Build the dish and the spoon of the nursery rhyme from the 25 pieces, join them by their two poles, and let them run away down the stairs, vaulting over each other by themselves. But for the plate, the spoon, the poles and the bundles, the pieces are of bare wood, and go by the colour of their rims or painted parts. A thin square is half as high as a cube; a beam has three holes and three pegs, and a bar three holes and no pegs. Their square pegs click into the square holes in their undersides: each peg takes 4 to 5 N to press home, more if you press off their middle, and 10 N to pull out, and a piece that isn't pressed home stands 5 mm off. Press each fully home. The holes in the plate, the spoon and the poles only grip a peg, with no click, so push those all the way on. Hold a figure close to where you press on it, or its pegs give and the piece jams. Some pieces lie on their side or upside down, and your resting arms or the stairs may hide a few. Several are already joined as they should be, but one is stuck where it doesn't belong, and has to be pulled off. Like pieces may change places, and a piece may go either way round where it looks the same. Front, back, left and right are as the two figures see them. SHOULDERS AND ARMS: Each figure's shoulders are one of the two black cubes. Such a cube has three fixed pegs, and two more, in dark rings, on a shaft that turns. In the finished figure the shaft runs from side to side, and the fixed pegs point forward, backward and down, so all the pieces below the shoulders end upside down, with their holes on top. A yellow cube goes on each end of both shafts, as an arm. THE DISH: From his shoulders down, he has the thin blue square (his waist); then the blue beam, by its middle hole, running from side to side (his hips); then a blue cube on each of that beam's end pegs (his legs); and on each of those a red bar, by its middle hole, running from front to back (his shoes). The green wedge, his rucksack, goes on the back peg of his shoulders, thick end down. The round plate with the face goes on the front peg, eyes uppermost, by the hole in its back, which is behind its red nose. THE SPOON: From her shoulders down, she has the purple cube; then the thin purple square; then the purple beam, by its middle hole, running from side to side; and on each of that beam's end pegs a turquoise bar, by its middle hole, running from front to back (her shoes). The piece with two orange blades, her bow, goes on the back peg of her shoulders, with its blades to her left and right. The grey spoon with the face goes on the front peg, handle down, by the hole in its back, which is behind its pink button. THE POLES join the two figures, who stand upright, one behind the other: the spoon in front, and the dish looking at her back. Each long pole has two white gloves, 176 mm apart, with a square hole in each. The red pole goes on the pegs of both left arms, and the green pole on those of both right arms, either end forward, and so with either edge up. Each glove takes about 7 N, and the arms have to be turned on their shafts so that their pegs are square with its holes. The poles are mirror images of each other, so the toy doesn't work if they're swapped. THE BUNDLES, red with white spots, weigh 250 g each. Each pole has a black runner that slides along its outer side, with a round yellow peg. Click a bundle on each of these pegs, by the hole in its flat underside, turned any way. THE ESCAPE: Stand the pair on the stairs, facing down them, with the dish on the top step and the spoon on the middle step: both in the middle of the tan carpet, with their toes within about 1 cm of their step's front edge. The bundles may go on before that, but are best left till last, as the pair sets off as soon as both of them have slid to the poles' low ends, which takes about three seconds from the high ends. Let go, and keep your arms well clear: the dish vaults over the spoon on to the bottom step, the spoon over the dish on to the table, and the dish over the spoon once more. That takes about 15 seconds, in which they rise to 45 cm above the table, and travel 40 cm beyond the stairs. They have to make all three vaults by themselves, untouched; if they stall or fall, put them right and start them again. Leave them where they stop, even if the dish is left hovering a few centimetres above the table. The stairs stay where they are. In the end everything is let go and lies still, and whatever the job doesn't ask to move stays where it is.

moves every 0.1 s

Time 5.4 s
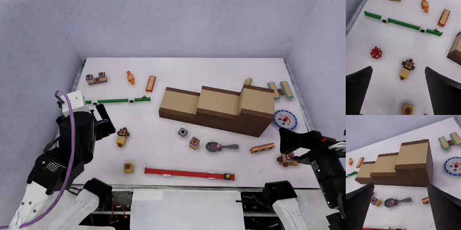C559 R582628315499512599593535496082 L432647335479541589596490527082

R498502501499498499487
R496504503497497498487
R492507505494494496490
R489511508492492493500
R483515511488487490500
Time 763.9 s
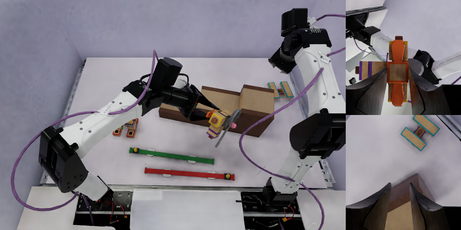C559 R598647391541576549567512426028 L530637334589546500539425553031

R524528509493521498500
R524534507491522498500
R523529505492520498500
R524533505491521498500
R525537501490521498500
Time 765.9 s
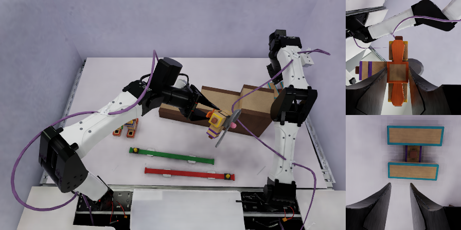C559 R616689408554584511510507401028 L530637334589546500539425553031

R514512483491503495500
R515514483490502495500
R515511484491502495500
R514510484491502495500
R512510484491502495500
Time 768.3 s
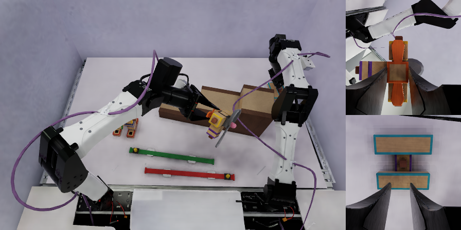C559 R620693404557582504507500400028 L530637334589546500539425553031

R501500496
R501500496
R501500496
R501500496
R501500496
R500500496
R501500496
R500500496
R500500496
R500500496
R501500496
R501500496
R500500496
R500500496
R500500496
R501500496
R501500496
R500500496
R501500496
R501500496
R500500496
R500500496
R501500496
R500500496
R500500496
R501500496
R501500496
R500500496
R500500496
R501500496
R501500496
R500500496
R504504495498499500508
R507508494497499500508
R508508495498499500506
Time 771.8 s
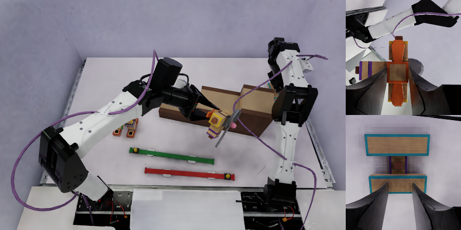C559 R621697402557582500507495400035 L530637334589546500539425553031

R507496501
R508496504503499499500
R510500504
R510500502
R512504502
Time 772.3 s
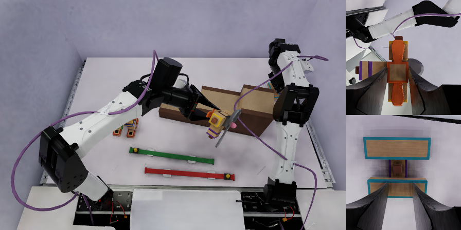C559 R622698403557582502508496400035 L530637334589546500539425553031

R513507502
R515509502
R515509502
R516512502
R515514500
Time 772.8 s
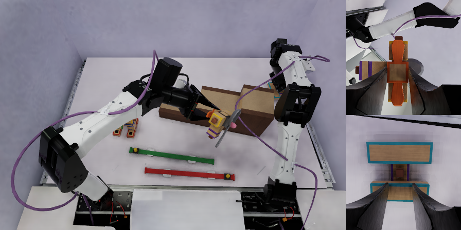C559 R623698404558581504509499400035 L530637334589546500539425553031

R513515498
R513516498
R513517498
R513517497
R511517496
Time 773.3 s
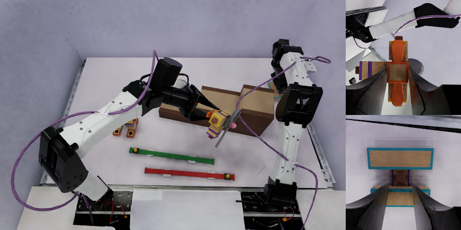C559 R626699404558581504508499400035 L530637334589546500539425553031

R508514496
R501508501
R498506502
R498506502
R498506502
R498506502
R497505502
R497505502
R497505502
R498505502
R498505502
R498505502
R497505502
R497505502
R497505502
R497505503
R496506504499497501500
R496505505500497501500
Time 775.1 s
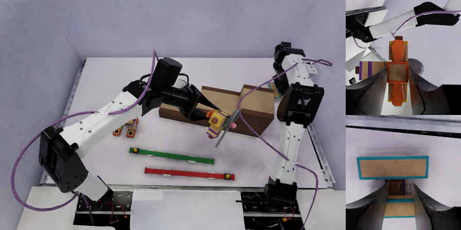C559 R628702402558581501506497400035 L530637334589546500539425553031

R496503506501497501500
R496503506
R496503506
R496503506
R496503506
R496503506
R496503506
R496503506
R496503506
R496503506
R496503506
R496503506
R496503506
R496503506
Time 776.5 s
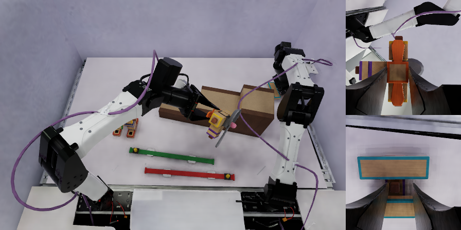C559 R628702403558581502508497400035 L530637334589546500539425553031

R496503505
R496503505
R496503503
R496503502
R496503502
R496503502
R495503502
R495503502
R496503502
R496503501
R495503502
R496503502
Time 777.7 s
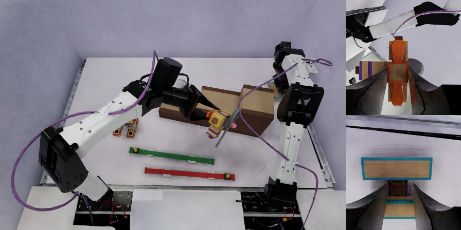C559 R628702404558581503508498400035 L530637334589546500539425553031

R496503502499499501464
R496503501499499501464
R495503500499499502475
R495503499499499502487
R495503499499499502487
R495503499499499502487
R495503499
R495503499
R495503499
R495503499
R496503499
R496503499
R496503499
R496503499
R496503499
R496503499
R496503499
R496503499
R496503499
R496499499 L500502499502500501490
R496496499 L499504498504501503490
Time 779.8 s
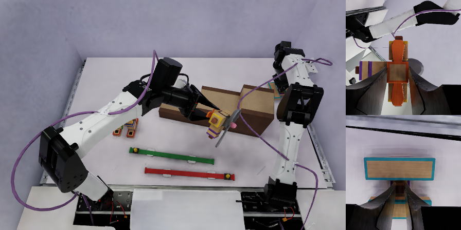C559 R629702404559581504508499400013 L530637334589546500539425553031

R492488500 L498507496507502505490
R489480502500499503490 L497510495511504507490
R477475505502497506490 L496512493513505509490
R467471506504496508490 L496512491515507511490
R463472505505497509490 L495512492515507511490
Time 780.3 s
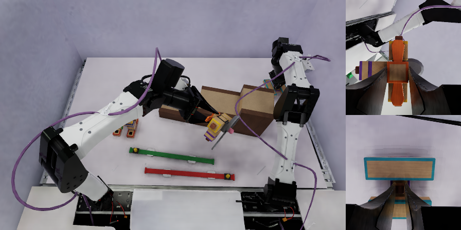C559 R621699407552585507513500401013 L530640332586552502546422542031

R459472506506497510490 L494514492515507511490
R458471508508497511490 L493517492515507512490
R460473507508497511490 L492518492514507512490
R459472505508498512490 L491516492514508512490
R458467505509498512490 L490514493515509512490
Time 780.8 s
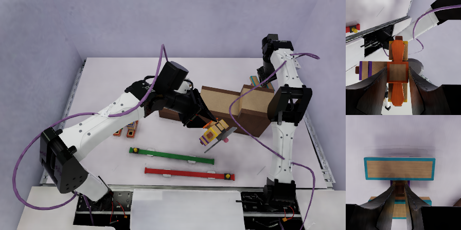C559 R604698410539591514520507402013 L528644329580560503557422524031

R458463505509498512490 L489514493515509512490
R457458504510498513490 L489515493514509513490
R456453504511498513490 L488517493514509513490
R458451504512498513490 L488516493513509513490
R458448502512498514490 L487516494513509513490
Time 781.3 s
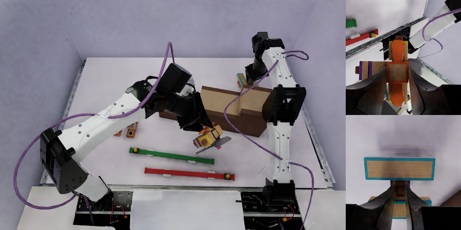C559 R587695412523595519524514404013 L525648327574567505567426505031

R457449501511498515490 L486515494513510513490
R458452502511498515490 L485514494513510513490
R457453501511498515490 L485515495513510513490
R456452499510497516490 L484515495513510514490
R458449499511497516490 L484514495513510514490
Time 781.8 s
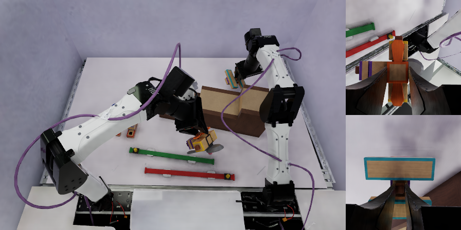C559 R570688411506597524527522406013 L522652325566575507575435487031

R458445498511497517490 L483513495513511514490
R459444496511497517490 L482513496513511514490
R461444495510498517490 L481513496512511513490
R460444493510497518490 L480513497512511514490
R460443491509497519490 L480512497512512514490
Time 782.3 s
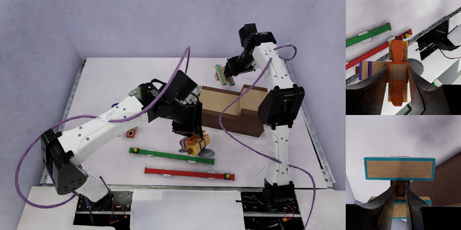C559 R555679409488595528528530409013 L518656324558581509579447469031

R462444490509496519490 L480511497512511514490
R462443488508496520490 L479510497512512514490
R462443485508495520490 L478510498512512515490
R464445484507495519490 L478509498512511514490
R463446480507494519490 L477509498512512515490
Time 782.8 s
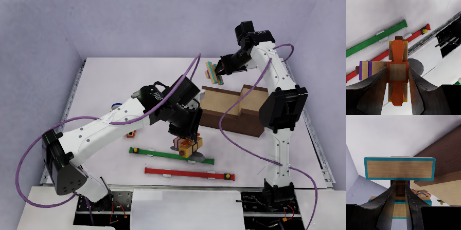C559 R542670403468591527528536411013 L513660323550586512579461452031

R462447478506493520490 L477508499512512515490
R465450477505493519490 L476508499511512515490
R464452475505492519490 L475507499511512515490
R464456472504491519490 L474507500511512515490
R466460470503490518490 L475506499511512515490
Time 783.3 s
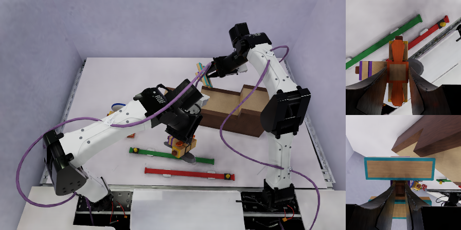C559 R529665394451585520530539413013 L509662323542589517575477438031

R466461467503490518490 L474506499511512516490
R466462466503489518490 L472507499511512516490
R468464465502489517490 L472507499510512516490
R469464463502489517490 L470507500510512517490
R470467462502489517490 L469507499510512518490
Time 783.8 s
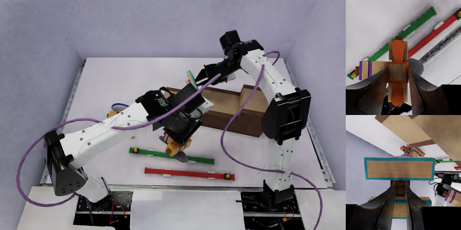C559 R517663381437578508536538415013 L505664324534591521567492426031

R473470460501489517490 L468507499509512518490
R474469460501489517490 L467507499509512519490
R475469462501490516490 L467507499509512519490
R477470464502491515490 L468507499508511518490
R482471472502493514490 L470506499507509516490
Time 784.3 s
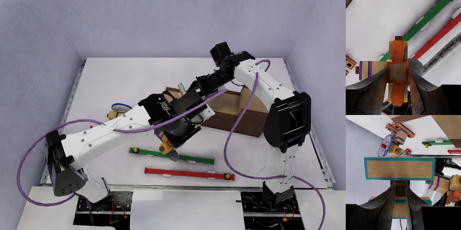C559 R507664367429571495543537418013 L501665325526593526557507418031

R484471477503495513490 L470504500507509516490
R486471483503496511490 L471503500507509516490
R487472485503497510490 L471502499507509515490
R488472486503498509490 L472503499506508515490
R490473487502498509490 L472503499505506514490
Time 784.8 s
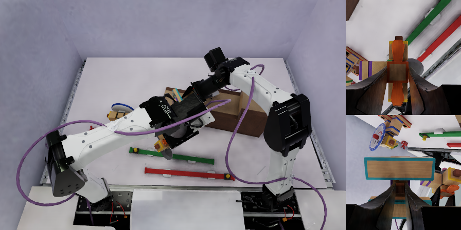C559 R502664361426567491545538419013 L498666326520593530548517414031

R494473490502499508490 L475501499504505512490
R493472493503500508490 L474502499505506513490
R493473493503500508490 L472502499506507515490
R491473492503500507490 L470502499507509517490
R491473492503500507490 L470501500507509517490
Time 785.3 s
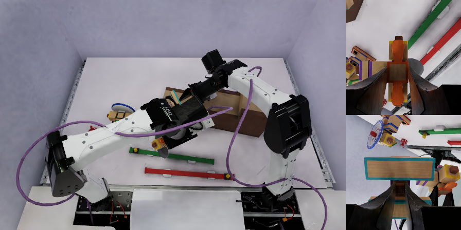C559 R500664359426566490545538419013 L496667326516593532540524411031

R493473494504500507490 L472500500505506514490
R497473496504501507490 L475500499504504512490
R499473498504501507490 L477499499503502510490
R500473498504501506490 L478499498503501509490
R500473499504500506490 L478500498503501509490
